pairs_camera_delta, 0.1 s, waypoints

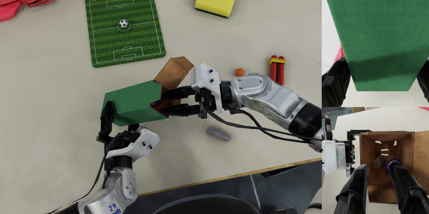R 13 -5 582, -96 13 24, -1 -88 47, 28. L -85 14 640, -5 -86 51, 61 38 70, 64. Camera 672, 0 -35 -94

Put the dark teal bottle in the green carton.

R: position x=+13 y=-4 z=-13 rotation rx=-0.2 ry=-0.1 rz=+0.4 grip=+1 | L: position x=+0 y=+0 z=+0 rotation rx=+0.2 ry=+0.0 rz=-0.5 grip=-41
